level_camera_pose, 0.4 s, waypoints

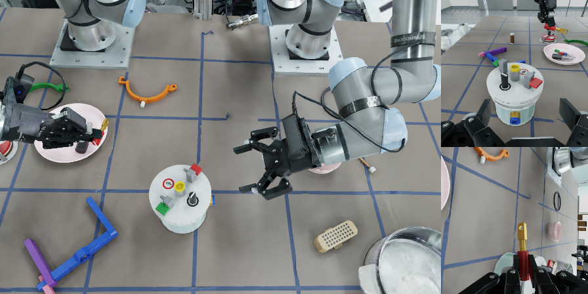R -244 602 370, 74 63 23, 63 -77 9, 15. L 68 610 297, -89 44 -10, -11 -1 99, 88. Camera 801, 5 86 50, 100 -5 0
R439651342574563523563423509015 L517652324411544490489499599088

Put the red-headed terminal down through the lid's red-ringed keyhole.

R451652334579558519541426554000
